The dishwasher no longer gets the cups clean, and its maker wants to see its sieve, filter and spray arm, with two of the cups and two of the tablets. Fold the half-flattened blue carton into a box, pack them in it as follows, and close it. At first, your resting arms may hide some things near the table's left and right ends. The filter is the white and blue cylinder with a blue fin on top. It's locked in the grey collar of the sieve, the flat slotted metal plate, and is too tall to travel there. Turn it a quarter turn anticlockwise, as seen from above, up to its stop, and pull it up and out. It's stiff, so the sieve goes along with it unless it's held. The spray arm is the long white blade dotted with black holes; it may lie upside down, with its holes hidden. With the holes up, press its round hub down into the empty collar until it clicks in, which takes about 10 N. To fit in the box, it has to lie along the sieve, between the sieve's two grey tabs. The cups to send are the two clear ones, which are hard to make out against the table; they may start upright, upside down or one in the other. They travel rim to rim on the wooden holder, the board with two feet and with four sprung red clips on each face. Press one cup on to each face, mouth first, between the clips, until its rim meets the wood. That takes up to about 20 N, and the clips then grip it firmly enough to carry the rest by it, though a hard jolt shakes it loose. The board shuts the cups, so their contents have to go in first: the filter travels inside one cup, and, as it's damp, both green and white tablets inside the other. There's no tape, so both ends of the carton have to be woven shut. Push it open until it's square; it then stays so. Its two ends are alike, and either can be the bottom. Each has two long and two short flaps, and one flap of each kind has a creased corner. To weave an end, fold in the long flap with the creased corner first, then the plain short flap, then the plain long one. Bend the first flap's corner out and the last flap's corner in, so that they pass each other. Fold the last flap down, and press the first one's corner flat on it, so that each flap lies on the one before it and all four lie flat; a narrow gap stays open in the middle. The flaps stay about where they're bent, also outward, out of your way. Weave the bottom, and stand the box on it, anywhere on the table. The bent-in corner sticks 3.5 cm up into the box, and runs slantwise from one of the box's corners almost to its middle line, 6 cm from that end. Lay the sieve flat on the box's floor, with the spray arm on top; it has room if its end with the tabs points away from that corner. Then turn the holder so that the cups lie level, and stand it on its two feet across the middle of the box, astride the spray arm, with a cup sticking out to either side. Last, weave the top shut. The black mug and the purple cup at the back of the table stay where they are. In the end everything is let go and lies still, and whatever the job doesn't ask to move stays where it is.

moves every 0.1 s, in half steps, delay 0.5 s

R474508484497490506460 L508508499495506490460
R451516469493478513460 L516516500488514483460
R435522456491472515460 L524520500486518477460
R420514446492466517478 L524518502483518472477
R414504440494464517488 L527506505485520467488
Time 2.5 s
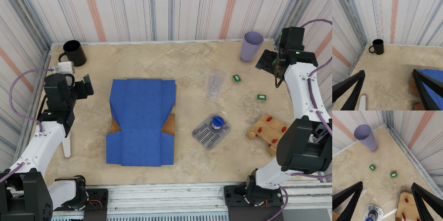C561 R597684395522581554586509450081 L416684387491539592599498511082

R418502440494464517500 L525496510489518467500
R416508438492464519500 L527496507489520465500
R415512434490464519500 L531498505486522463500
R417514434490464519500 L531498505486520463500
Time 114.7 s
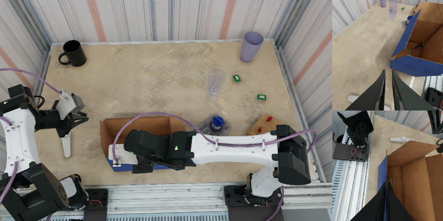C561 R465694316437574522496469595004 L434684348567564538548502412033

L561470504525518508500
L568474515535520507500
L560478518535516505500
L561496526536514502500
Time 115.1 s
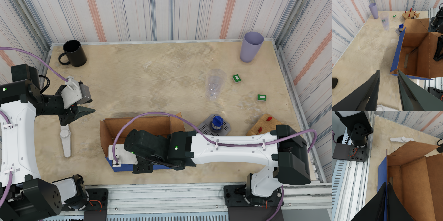C561 R465694316437574522496469595004 L446669347571563532530514406034

L562510534540512500500
L554508535538510498500
L550514539542506494500
L551518545545504490500
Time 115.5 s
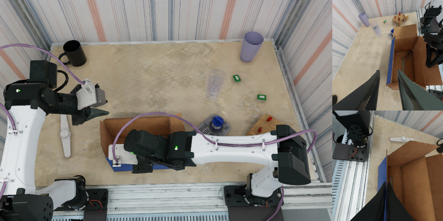C561 R465694316437574522496469595004 L458666344575561526515522404034

L542512536539502492500
L537510532533500491500
L531506531529498491500
L530514521523500492500
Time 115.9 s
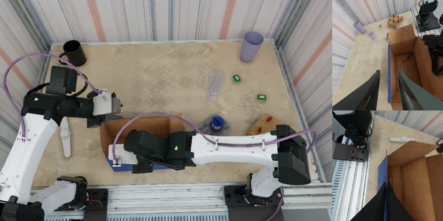C561 R465694316437574522496469595004 L466672345577559525507532405034

L528510517518498494500
L524502518516496496500
L518492518516496496500
L518490522516494496500
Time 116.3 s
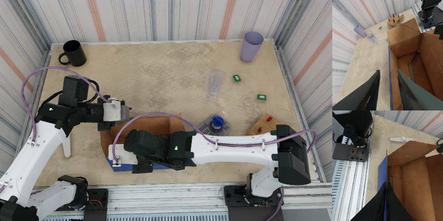C561 R465694316437574522496469595004 L472681346579555526504539408034

L521488526516494494500
L523490526514494495500
L521492526512494497500
L520494524510496497500
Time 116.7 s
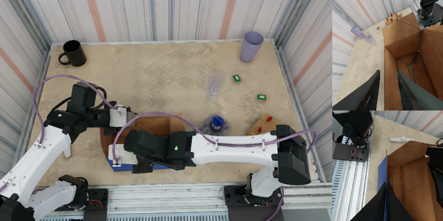C561 R465694316437574522496469595004 L475686345580555524502539408034

L520498520508496497500
L520498518506496497500
L516496519508496497500
L514490521510496497500
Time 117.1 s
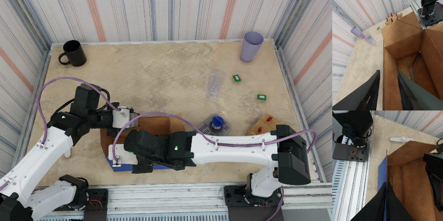C561 R465694316437574522496469595004 L477687345580554525502540408034

L510488521512494497500
L510486519512494495500
L510486519510496495500
L508484519510496495500
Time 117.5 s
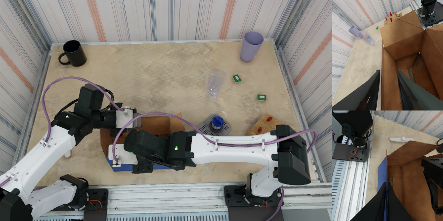C561 R465694316437574522496469595004 L479689345580555524501538407034

L508484517510496497500
L507486513508498497500
L505490510506498497500
L501494506
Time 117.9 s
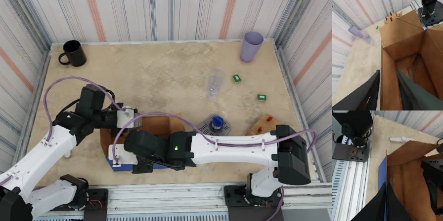C561 R465694316437574522496469595004 L479690346580555524502538407034

L500496502
hold
hold
hold
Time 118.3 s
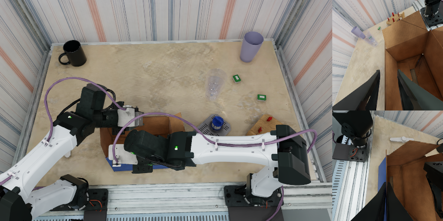C561 R465694316437574522496469595004 L480688348580553527504541409034

L507502507502500500500
L516502515504498500500
L522506516
L522510516
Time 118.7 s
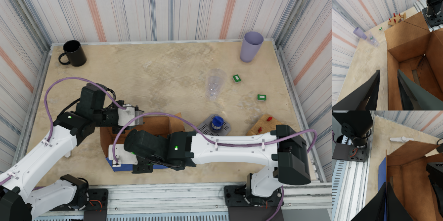C561 R465694316437574522496469595004 L480688348580552528505542409034

L522512516
L522514516
L521516514
L519518512
L515522511
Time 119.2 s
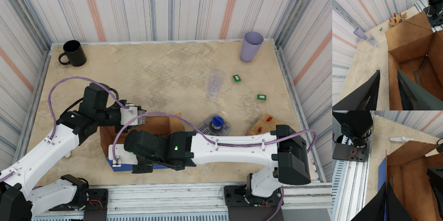C561 R465694316437574522496469595004 L483688349580552529504543410034

L511528507
L507534505494498505500
L506538501490498505500
L504544500489498507500
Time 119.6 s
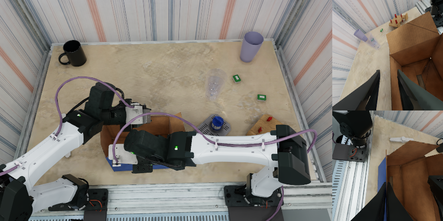C561 R465694316437574523497468595004 L487688351581550529504545411034

R504502498 L502544498487498507500
L496546496487496509500
L491546495487496509500
L491548495487496511500
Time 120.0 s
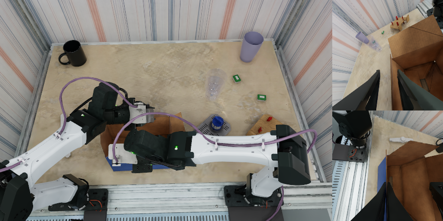C561 R465694316436574523497468595004 L489688352583548530505547412034

L491548493487498511500
L491546493487498511500
L491546493487498511500
L489546493485498512500
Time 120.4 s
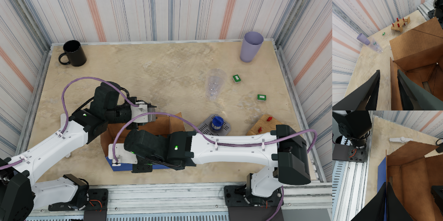C561 R465694316436574523497468595004 L490687353583546530505547412034

L489546493485498512500
L489546493487498511500
L489546493487498511500
L489546493485498512500
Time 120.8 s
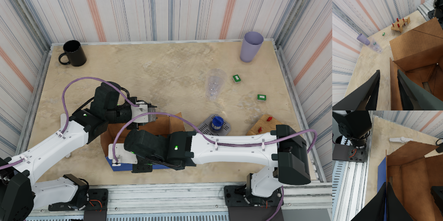C561 R465694316436574523497468595004 L491687353583546530505547412034

L489546493485498512500
L500500500500500500500
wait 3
L498510500494498505500
L496516500489496509500
L496518500487494513500
L498520498483494516500
L498522498481494516500
L496522498481494516500
L496522496481494516500
L495522494479494516500
L495524494479494516500
L493524495480494518500
L493524495480494518500
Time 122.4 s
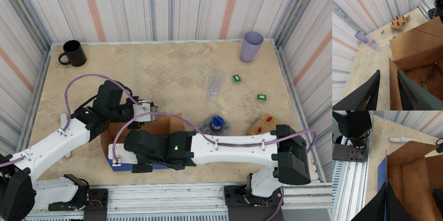C561 R465694316436574523497468595004 L491688353581551529505543410034

L493524495480494518500
L493524495480494518500
L493524493480494518500
L497520494479496516500
